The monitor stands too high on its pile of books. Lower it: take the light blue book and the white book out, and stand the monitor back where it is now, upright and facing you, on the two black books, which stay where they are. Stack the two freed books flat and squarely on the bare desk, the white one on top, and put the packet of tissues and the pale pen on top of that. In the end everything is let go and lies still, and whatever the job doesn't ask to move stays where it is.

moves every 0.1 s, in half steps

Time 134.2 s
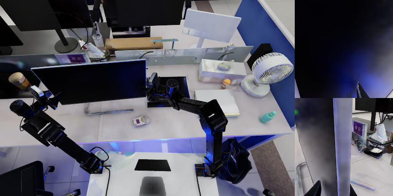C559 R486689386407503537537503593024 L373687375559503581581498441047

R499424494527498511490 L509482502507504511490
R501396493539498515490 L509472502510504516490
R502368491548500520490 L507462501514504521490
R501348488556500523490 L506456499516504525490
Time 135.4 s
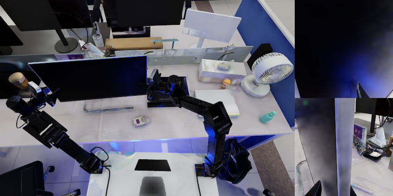C559 R487682386407504536536502593023 L374679376559503581581499441047

R497356488551500525490 L504464495516504522490
R498334486553500523490 L504444495514504521490
R498334486553500523490 L504444495516504522490
R500340484551500525490 L503450492514502521490
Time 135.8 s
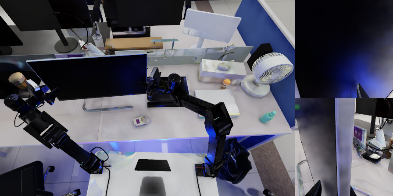C559 R487679386407504536536502593023 L374676376559503580580499441047

R497352485551500525490 L503464492514502521490
R497356485550500524490 L505468494514504521490
R498358486550500524490 L505470494514504521490
R500330484550500524490 L505444494514502521490
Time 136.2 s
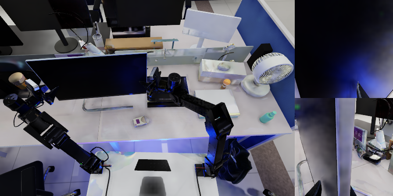C559 R487677386407504536536501593023 L374674376559503581581499441047

R500338484550502524490 L505446494514504521490
R504354482547502524490 L507462495514504518490
R512354481541502522490 L517460498510506516490
R514352488535502520490 L522442497509506512490
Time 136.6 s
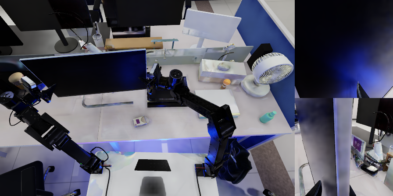C559 R487667385406500535535494594022 L373668376558503581581503442047

R535358494532502517490 L543430503510506513490
R553366501532504517490 L562434508510506513490
R568394507532504515490 L579458516512506514490
R574416510530502513490 L583476517511506511490
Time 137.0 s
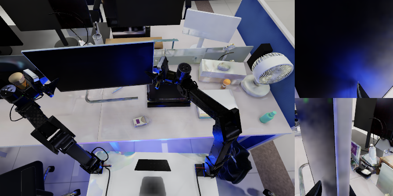C559 R497658387406498535535492593022 L383658378558503581581505442047

R556428506529502512490 L569488513511506511490
R558436504528504509490 L569488513513508513490
R562442505527504508490 L575486511513508513490
R556442506527502508490 L570482511515506514490
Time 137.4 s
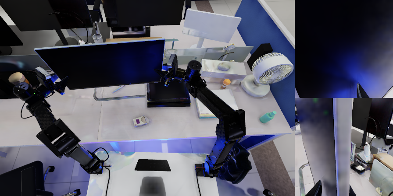C559 R507658390406499535535492593022 L393659381558502581581505442047

R558448507525502507490 L573478511515506514490
R561454510525502504490 L575478511516506515490
R555456508525502504490 L568478510517506514490
R555460508523504503490 L570474511519506515490
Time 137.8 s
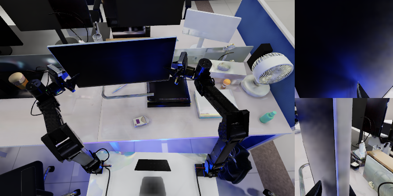C559 R520657393407499536536492593022 L406658385559502581581505441047

R558464510523502503490 L575468511522506514490
R553464511522502502490 L568466510522506514490
R554468512522502502490 L571462510523506513490
R556474516518502499490 L574462510524506511490
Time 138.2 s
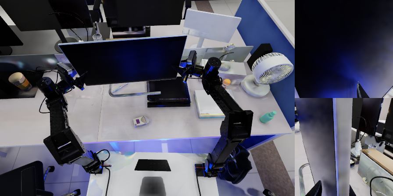C559 R532656395407498536536491593022 L418658387559501581581505441047

R550476517518502499490 L567462509524506511490
R552480518517502498490 L569456509527506511490
R556484519515502497490 L575450508528506509490
R552486518515502497490 L569448506528506509490
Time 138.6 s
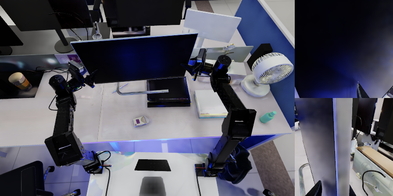C559 R543656397407499537537490592022 L430658391560501580580505441047

R552490518515502497490 L571444507531506509490
R557494522512502497490 L573440507532504507490
R552494518512502497490 L569438506531504506490
R554494519511502496490 L570432504532506505490
